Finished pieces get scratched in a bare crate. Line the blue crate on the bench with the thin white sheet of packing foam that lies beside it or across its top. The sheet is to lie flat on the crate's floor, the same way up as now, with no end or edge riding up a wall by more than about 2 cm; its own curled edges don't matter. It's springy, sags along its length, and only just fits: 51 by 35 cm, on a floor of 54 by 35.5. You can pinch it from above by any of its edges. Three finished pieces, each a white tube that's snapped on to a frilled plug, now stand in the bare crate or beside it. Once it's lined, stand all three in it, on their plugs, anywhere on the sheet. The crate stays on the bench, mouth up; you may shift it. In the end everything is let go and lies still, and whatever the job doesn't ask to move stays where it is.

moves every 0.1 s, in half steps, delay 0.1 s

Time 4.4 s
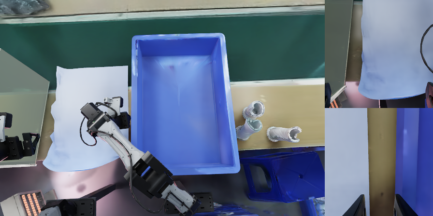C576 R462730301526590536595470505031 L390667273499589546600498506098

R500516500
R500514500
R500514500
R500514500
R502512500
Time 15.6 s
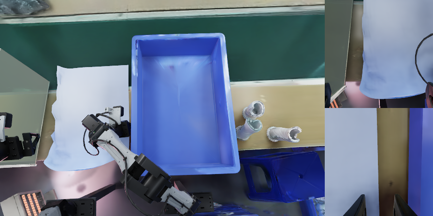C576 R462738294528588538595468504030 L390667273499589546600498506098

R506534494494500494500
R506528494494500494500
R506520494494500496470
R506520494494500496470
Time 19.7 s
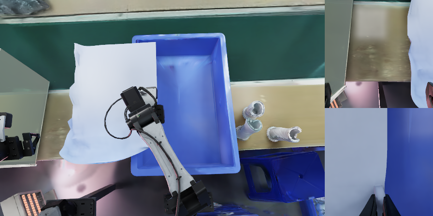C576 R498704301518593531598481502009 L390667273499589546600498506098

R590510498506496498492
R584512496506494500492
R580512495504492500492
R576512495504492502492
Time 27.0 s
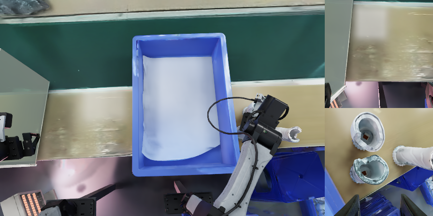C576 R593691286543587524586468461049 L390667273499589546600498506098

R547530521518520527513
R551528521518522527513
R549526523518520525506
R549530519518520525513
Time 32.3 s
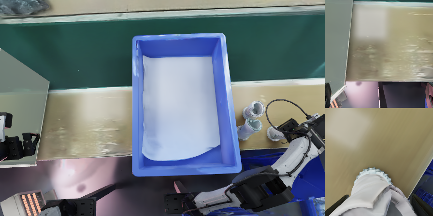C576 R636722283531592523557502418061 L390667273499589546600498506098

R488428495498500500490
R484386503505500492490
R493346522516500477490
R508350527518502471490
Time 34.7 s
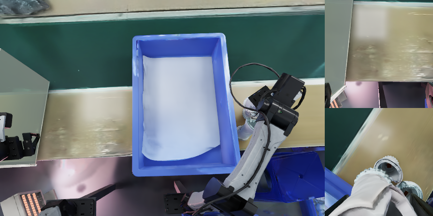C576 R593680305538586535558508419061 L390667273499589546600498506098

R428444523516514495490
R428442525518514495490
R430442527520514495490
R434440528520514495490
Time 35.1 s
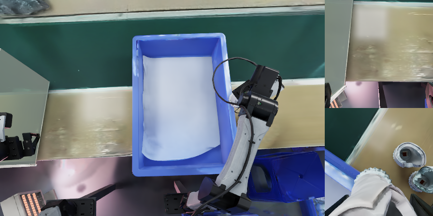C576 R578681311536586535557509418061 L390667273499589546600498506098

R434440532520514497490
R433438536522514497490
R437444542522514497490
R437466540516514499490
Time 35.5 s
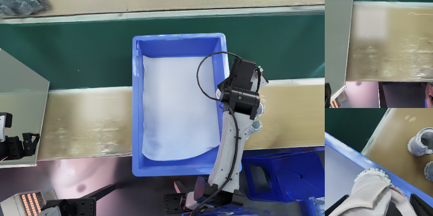C576 R566679315535586537556512418061 L390667273499589546600498506098

R437480540514514499490
R443484538512514499490
R454500531508514499490
R466514528504512498490
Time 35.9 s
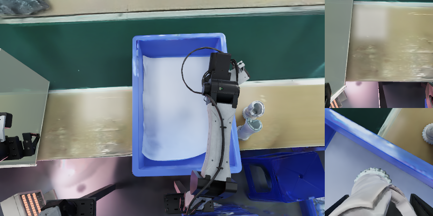C576 R554683320534587535555512417061 L390667273499589546600498506098

R474522522502512498490
R487540515498510498490
R493554510494508500490
R500558506492508497490
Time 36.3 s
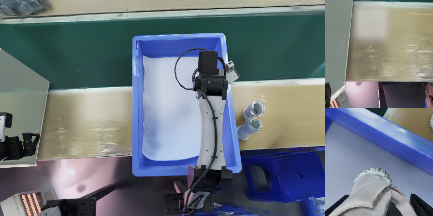C576 R550693323533590529553508415061 L390667273499589546600498506098

R499562508490506499490
R499558508490506499490
R499546510494504498490
R499538510498504498490
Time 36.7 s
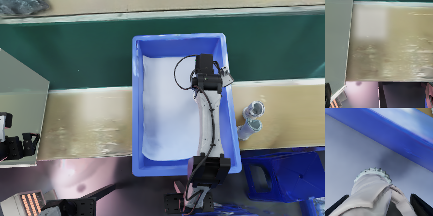C576 R550707322532593519552499414061 L390667273499589546600498506098

R499526510
R499518510504504498490
R499506510504504498490
R499502512506504498490
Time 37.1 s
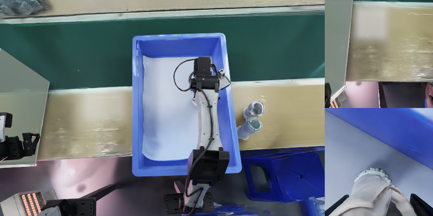C576 R550713322532593516552497415061 L390667273499589546600498506098

R499500514508504499490
R499502512508504499490
R499502512508504499490
R499502512508504499490
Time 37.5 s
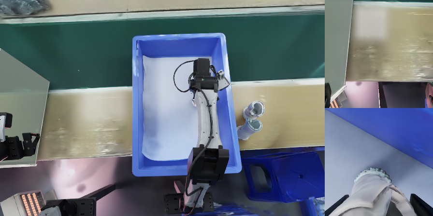C576 R550716322532593516552497415061 L390667273499589546600498506098

R499500512508504499490
R499496512508504499490
R499490512508504499490
R499490512508504499490
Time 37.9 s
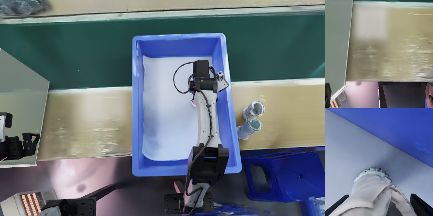C576 R550718322532593516552497414061 L390667273499589546600498506098

R499490512508504499490
R499490512508504499490
R499490512508504499490
R499490510506504498490
R497490510506504498490
R497490512506504498490
R497490510506504498490
R497490510506502498490
R497490508
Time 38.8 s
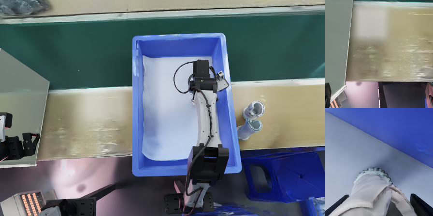C576 R550718322533593517550498414061 L390667273499589546600498506098

R500492504
R502492502
R502492502
R504492502
R504492502
R502492502
R502492502
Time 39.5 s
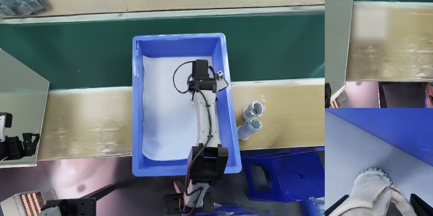C576 R550718323533593518550499413061 L390667273499589546600498506098

R502492502
R502494502
R500494502
R500492502
R500494504
R500494504
R500496502
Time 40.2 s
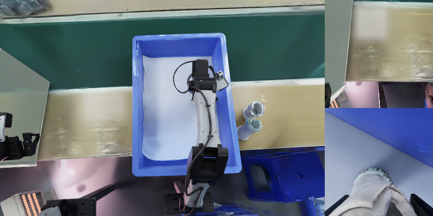C576 R550717323533593518550499413061 L390667273499589546600498506098

hold
hold
R500498500500500500539
R500498500500500500539
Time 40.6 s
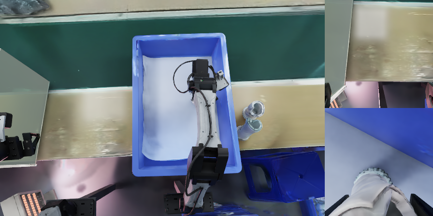C576 R550717323533592518550499413064 L390667273499589546600498506098

R500498500500500500530
hold
hold
hold
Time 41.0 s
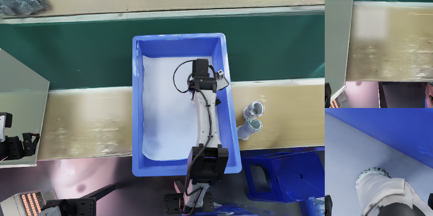C576 R550717324534592519550499413097 L390667273499589546600498506098

R492462493
R485422489
R487394491504496500500
R495388490508492501500
R520424477506478500500
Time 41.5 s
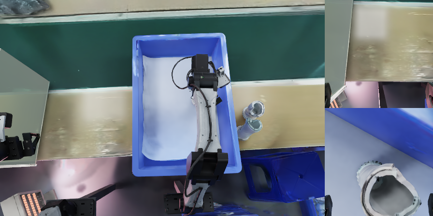C576 R548706321533593517551497414097 L390667273499589546600498506098

R540456469506464502500
R555486458500452502500
R562510448492448501500
R556522448490442503500
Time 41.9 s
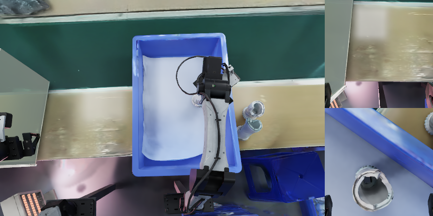C576 R556695317531591528565501424097 L390667273499589546600498506098

R547522449490438505500
R545518451492438505500
R543516453496436506500
R541516455498436506500
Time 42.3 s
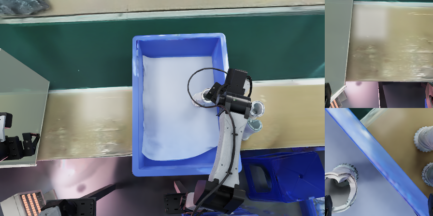C576 R566696310525592531580499440097 L390667273499589546600498506098

R539518454498436506500
R539516456498434506500
R537516458500434506500
R537518458500434506500
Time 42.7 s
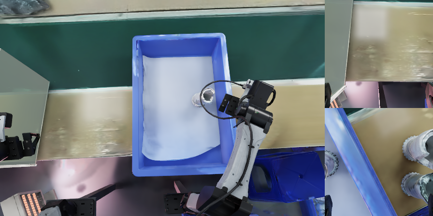C576 R578697302515592535594497466097 L390667273499589546600498506098

R533520456499434508500
R533522458501434508500
R538520466503434508500
R538520474506436506500
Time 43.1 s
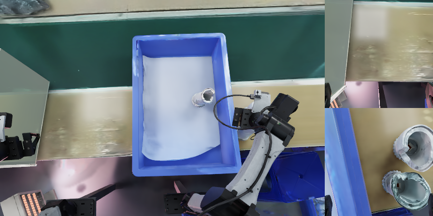C576 R585698294506593535599498489097 L390667273499589546600498506098

R533520482506442506500
R525516488508450507500
R514512497508464507500
R512512499507470509500
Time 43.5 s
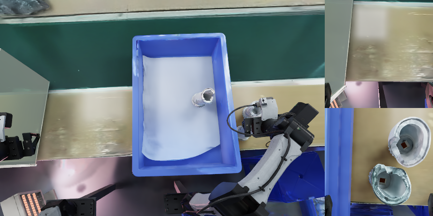C576 R592699289497594535599498515097 L390667273499589546600498506098

R510512497505474508500
R512514497505478508500
R512516495505482508500
R510516497505482510500
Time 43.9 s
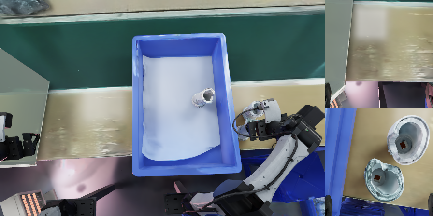C576 R595699288494594534597497525097 L390667273499589546600498506098

R510516497505484510500
R512516497507484511500
R506514498507488511500
R502512502505492510500
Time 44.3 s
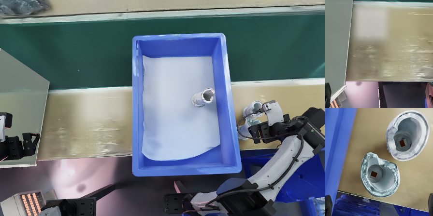C576 R597700286491594534595498532097 L390667273499589546600498506098

R498512506505494510500
R498512506505496510500
R496514506505498512500
R496514506505498512500
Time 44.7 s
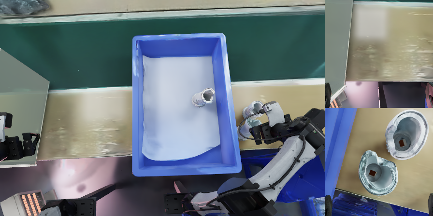C576 R597700286490593534594498534097 L390667273499589546600498506098

R496512504503500510500
R498506502504500506500
hold
hold
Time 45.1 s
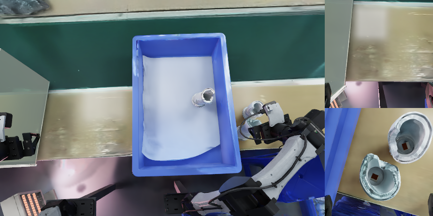C576 R597701287486592536594501534097 L390667273499589546600498506098

hold
hold
hold
R500534496
R500562494
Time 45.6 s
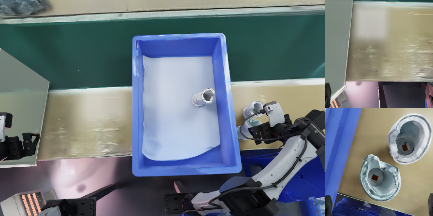C576 R597701287486592537594501534097 L390667273499589546600498506098

R495560492
R490556495
R494556506
R488558505
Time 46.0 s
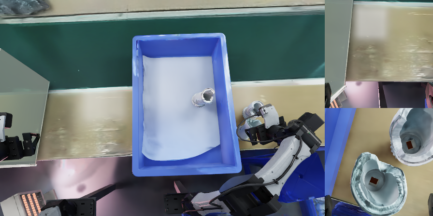C576 R597711287485592536594501534097 L390667273499589546600498506098

R486554505
R488548505
R486546507
R484536507
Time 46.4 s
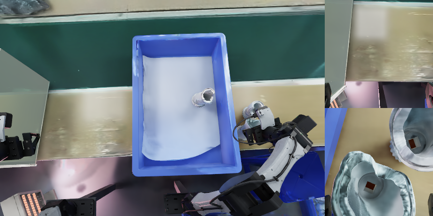C576 R598719287487592537594500534097 L390667273499589546600498506098

R484526505496500504500
R486516503
R488512503
R488512503496500502460
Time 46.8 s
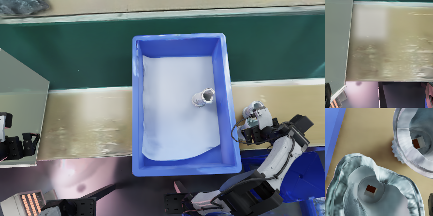C576 R597721288486592537594501534097 L390667273499589546600498506098

R488512503496500502460
R492510501496502502460
R496510500498502500460
R496508498496502500460
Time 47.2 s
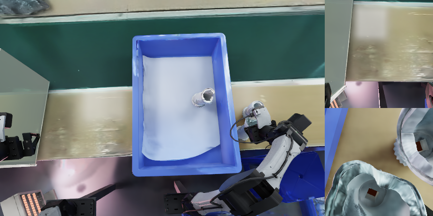C576 R596722288486592537594501534055 L390667273499589546600498506098

R496508496496500500460
R496508496498500500460
R496466496
R496424496500498498490
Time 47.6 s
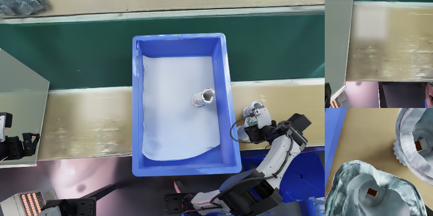C576 R596721288486592537594502533055 L390667273499589546600498506098

R502382500507498490490
R519348517522498477490
R519332515526500472490
R513320511528500472490
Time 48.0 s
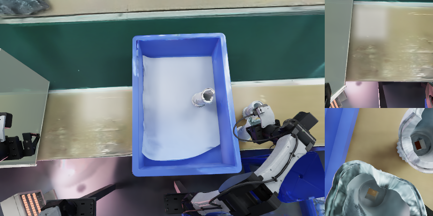C576 R595711287484592535594504533055 L390667273499589546600498506098

R509318511530500472490
R503322508530498472490
R479332511528500478490
R457338515527500480490
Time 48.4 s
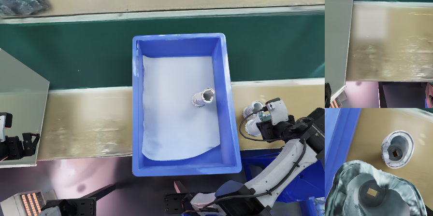C576 R596687289494589544594490533055 L390667273499589546600498506098

R430368521523500485490
R416396523519500489490
R419420515512502495490
R421440511508506497490
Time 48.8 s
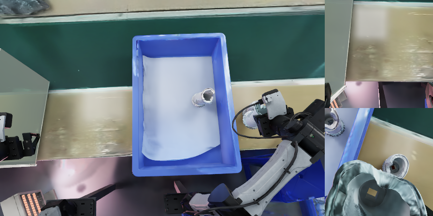C576 R584674294496586550593484534055 L390667273499589546600498506098

R421456507504508498490
R419464507504508500490
R421468509504508500490
R423470509504510500490
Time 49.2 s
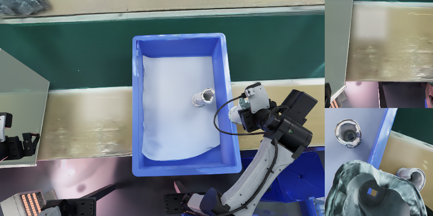C576 R572673297494587549593487535055 L390667273499589546600498506098

R425470509504510498490
R425470509504510498490
R425468507506510500490
R431470507506510500490
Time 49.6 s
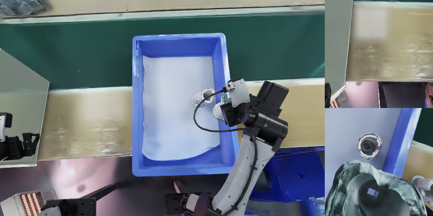C576 R555673301491588547593490535055 L390667273499589546600498506098

R431470507506510500490
R429470509506510500490
R431470507506510500490
R431468509506512500490
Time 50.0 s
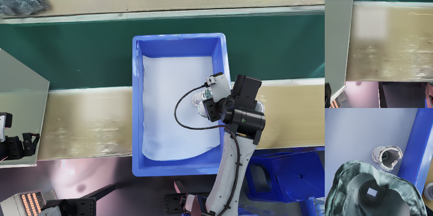C576 R541673305489588546593493535055 L390667273499589546600498506098

R431468511506512500490
R435466516508512501490
R437464520508512501490
R438464526510512503490
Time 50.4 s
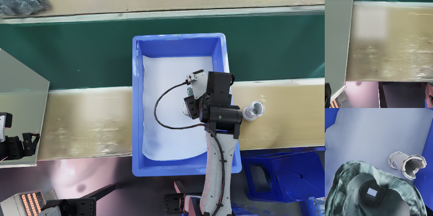C576 R529673306488589544594496534055 L390667273499589546600498506098

R438468526508512503490
R436472526508512503490
R434474528508510503490
R438476526508510503490
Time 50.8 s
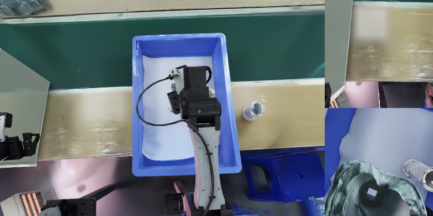C576 R516673309486589543594499533055 L390667273499589546600498506098

R444492526508510503490
R450508525506510500490
R456516523504510500490
R473546512498510498490
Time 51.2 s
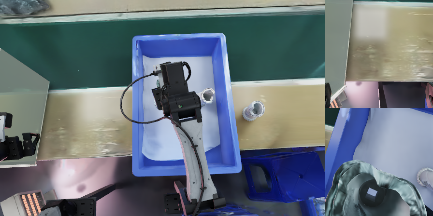C576 R504675313484589543595501532055 L390667273499589546600498506098

R487566509496508498490
R498570504496508496490
R504562500498506496490
R506558498500504494490
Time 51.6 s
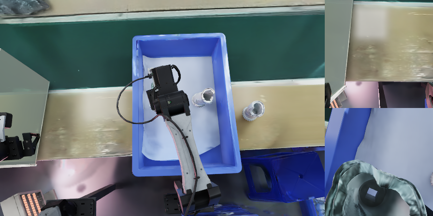C576 R500689315485591539595503530055 L390667273499589546600498506098

R510552497500502494490
R510550497500502494490
R508546501
R508540501502502496490
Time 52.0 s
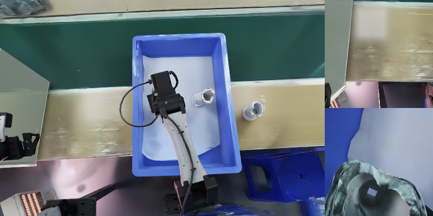C576 R500703314486592536596503529055 L390667273499589546600498506098

R508532501
R508524505
R506522504
R506510502
